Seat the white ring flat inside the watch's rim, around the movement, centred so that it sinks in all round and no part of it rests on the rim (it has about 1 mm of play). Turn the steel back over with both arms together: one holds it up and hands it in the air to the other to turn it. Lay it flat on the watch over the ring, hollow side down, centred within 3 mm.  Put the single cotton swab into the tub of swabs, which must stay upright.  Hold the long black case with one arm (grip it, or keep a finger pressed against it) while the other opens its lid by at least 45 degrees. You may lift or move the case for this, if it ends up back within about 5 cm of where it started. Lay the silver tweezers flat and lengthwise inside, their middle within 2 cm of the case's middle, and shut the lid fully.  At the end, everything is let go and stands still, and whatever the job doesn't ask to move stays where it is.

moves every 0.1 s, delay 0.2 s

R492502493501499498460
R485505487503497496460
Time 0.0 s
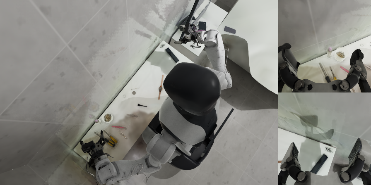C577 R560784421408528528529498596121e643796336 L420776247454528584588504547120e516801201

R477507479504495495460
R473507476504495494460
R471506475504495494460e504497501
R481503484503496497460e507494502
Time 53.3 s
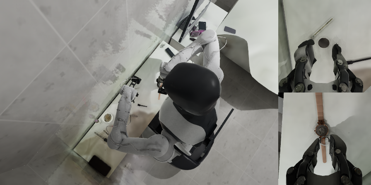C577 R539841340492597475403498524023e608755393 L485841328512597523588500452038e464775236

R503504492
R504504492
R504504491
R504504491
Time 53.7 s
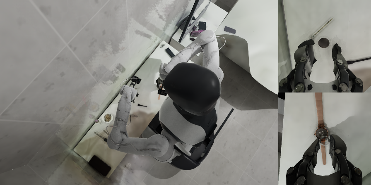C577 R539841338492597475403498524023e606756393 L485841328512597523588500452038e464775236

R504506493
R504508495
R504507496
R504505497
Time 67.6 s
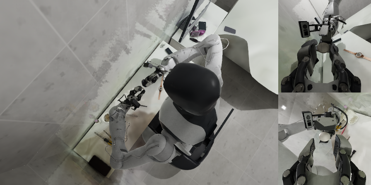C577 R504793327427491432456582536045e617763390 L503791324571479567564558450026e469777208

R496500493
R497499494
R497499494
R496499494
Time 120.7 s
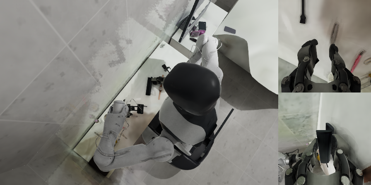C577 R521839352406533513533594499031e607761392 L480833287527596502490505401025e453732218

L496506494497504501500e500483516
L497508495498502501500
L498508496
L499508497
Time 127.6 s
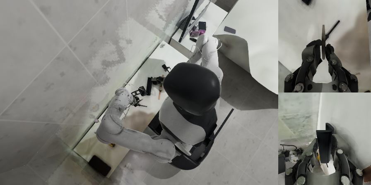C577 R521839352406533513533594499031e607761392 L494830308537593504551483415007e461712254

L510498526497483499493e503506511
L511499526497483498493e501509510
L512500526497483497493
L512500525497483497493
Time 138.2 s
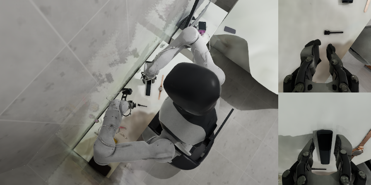C577 R517844353500600503599501488050e573741390 L486828301536591521593466486013e454720227

R501503480508499498500
R501503481507499498500
R501503485506499499500
R502503490503499499500
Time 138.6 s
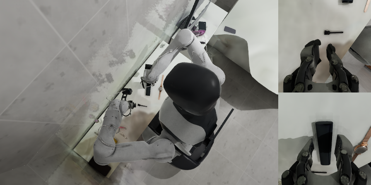C577 R516844347501599514599500488050e566741387 L486828301536591521593466486013e454720227

R503504491
R502504492
R501504492
R501504492501500499500
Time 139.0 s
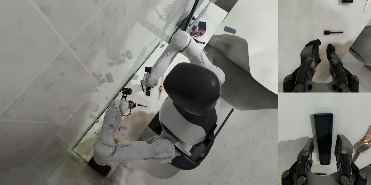C577 R516844343502599517599500489050e561742385 L486828301536591521593466486013e454720227

R501503492
R500503491
R500502495
R501502497
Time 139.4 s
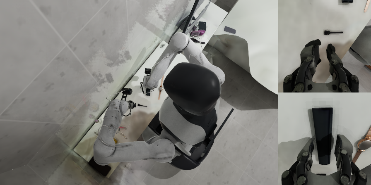C577 R516845341502598518599500489050e559743383 L486828301536591521593466486013e454720227

R501501498
R501501498
R501501498
R501501498
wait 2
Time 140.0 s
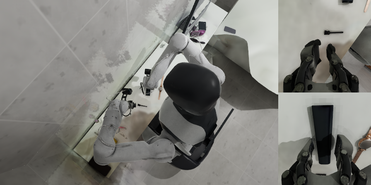C577 R516846341502598518599500489050e559743383 L486828301536591521593466486013e454720227

hold
hold
R500500500500500500469
R500500500500500500469
R500500500500500500479
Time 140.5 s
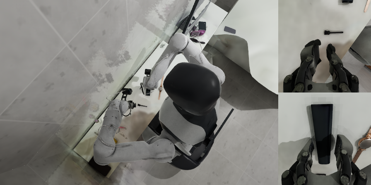C577 R516846340502598517599499489045e559743383 L486828301536591521593466486013e454720227

R500500500500500500486
R500500500500500500486
R500500500500500500486
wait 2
R501490501
R501479501
R505476514501496501490
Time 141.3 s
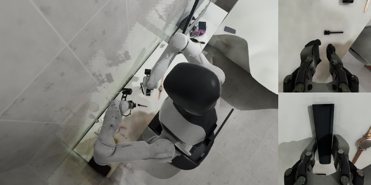C577 R517845340504598517599498489035e560742384 L486828301536591521593466486013e454720227

R511479527501492502490
R516484531501492502490
R518487531501492501490
R519490532501491501490
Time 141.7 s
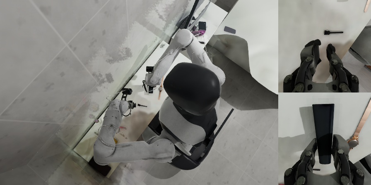C577 R522838347501599517600499498035e568738388 L486828301536591521593466486013e454720227

R519491533501492501490
R513493523501495501490
R513494523500495501490
R517494528500492501490
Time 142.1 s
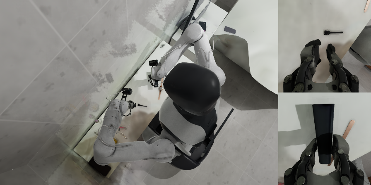C577 R530836357499598518600499509035e583735393 L486828301536591521593466486013e454720227

R520494534501492501490e542489505
R513494523501495501490e524485501
R514494524501495501490
R516495529501492501490
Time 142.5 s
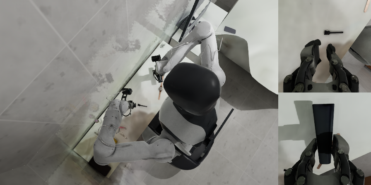C577 R537835367498599517598499520035e596733395 L486828301536591521593466486013e454720227

R521497533501492500490e536487497
R513496523500495501490e519481496
R514496525501495501490
R516497530501492501490
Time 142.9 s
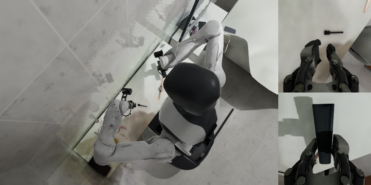C577 R544835376496599516595499531035e608730394 L486828301536591521593466486013e454720227

R521498532501492500490
R513497525501496501490e513482494
R513498525501495501490e506477493
R517499531502492501490
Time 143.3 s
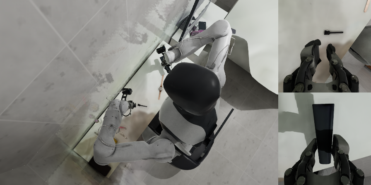C577 R551836386494599515591500541035e617726392 L486828301536591521593466486013e454720227

R521500535502492500490
R513499525501495500490e503484494
R513499526502495501490
R515501528501493501490
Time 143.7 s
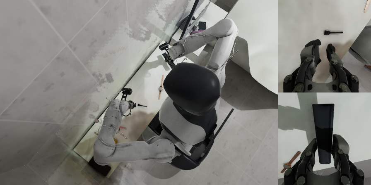C577 R558837396492599514586500551035e620720390 L486828301536591521593466486013e454720227

R518502529501494500490
R514501525502495500490
R508499516502497500490
R503503511
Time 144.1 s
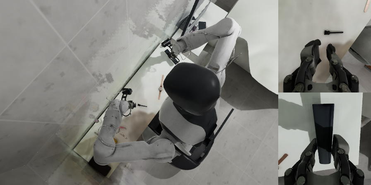C577 R564839404490599513581500558035e620716388 L486828301536591521593466486013e454720227

R501507508501498501490
R503510506
R504509503
R502507503
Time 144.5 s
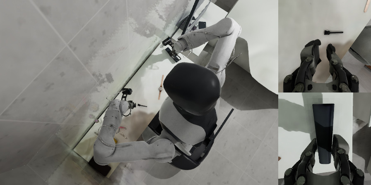C577 R566841408489598515579500561035e620717389 L486828301536591521593466486013e454720227

R501506502500499500490
R500505502
R500505501
R500506500
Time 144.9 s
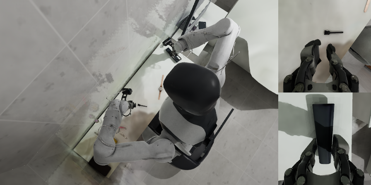C577 R567844409490598514579499562035e619718389 L486828301536591521593466486013e454720227

R500505500
R499503500
hold
hold
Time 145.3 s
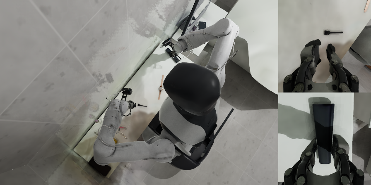C577 R567845409490598514579499562035e619719390 L486828301536591521593466486013e454720227

hold
hold
R500500500500500500519
R500500500500500500519
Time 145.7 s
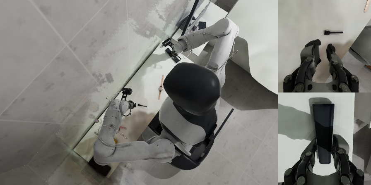C577 R567846409489598514579499562035e619720390 L486828301536591521593466486013e454720227

R500500500500500500515
hold
hold
hold
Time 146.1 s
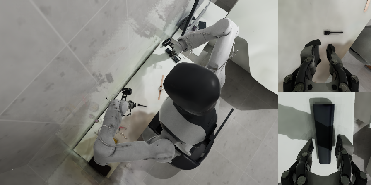C577 R567846409489598514579499562052e619719390 L486828301536591521593466486013e454720227

hold
R500493500
R500485500
R499469500
R500459499
R500460499
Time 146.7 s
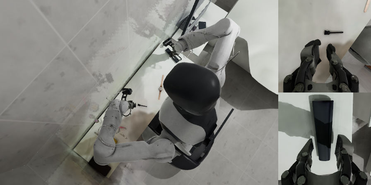C577 R568841408491599513579499562052e620716388 L486828301536591521593466486013e454720227

R500466498
R500480499
R499491501
R499496501
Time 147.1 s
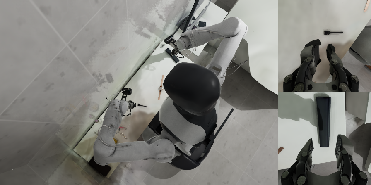C577 R569829407490598514579499562052e623707383 L486828301536591521593466486013e454720227

R498497501
R498497500
R499498500
hold
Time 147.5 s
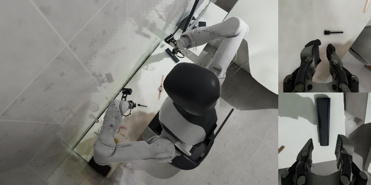C577 R569829407490598514579499562052e623706383 L486828301536591521593466486013e454720227

hold
hold
hold
hold
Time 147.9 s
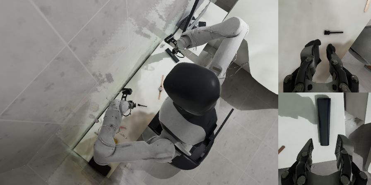C577 R569828407490598514579499562052e623706382 L486828301536591521593466486013e454720227

hold
hold
hold
hold
